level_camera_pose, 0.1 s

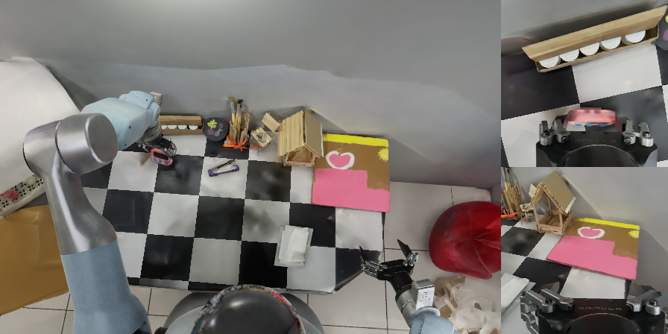R 362 1108 185, -14 61 78, 98 0 17, 104. L -256 1195 470, 0 100 1, 96 0 -29, 67. Camera 1233, 2 94 34, 100 -2 0
R591777296486561578598500517104 L436799368500600501596500471067

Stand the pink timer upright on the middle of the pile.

L436799368500600500596500471053
